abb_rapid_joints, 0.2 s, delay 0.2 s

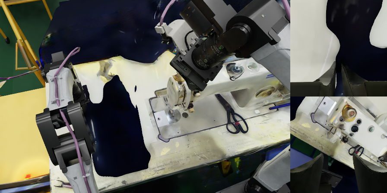R joints 25 93 114 -86 4 -10, 292 -113 304, 41 12 -90, 53 -84 12, 51. L joints -1 143 123 -64 2 -4, 475 219 18, 12 -3 -99, 5 -100 4, 9. Camera 7 136 783, 50 -19 -85, -35 -94 0
T_ROB_R: MoveAbsJ [25.1,93.4,114.4,-86.0,3.6,-9.6], vmax, fine, tool0;
T_ROB_R: g_MoveTo 51.0;
T_ROB_L: MoveAbsJ [-0.5,142.7,123.2,-63.5,1.6,-3.9], vmax, fine, tool0;
T_ROB_L: g_MoveTo 9.0;

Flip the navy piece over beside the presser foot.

T_ROB_R: MoveAbsJ [33.1,99.9,116.6,-84.7,4.6,-13.1], vmax, fine, tool0;
T_ROB_R: g_MoveTo 49.0;
T_ROB_L: MoveAbsJ [2.4,135.7,113.6,-59.5,-2.2,-16.9], vmax, fine, tool0;
T_ROB_L: g_MoveTo 0.0;
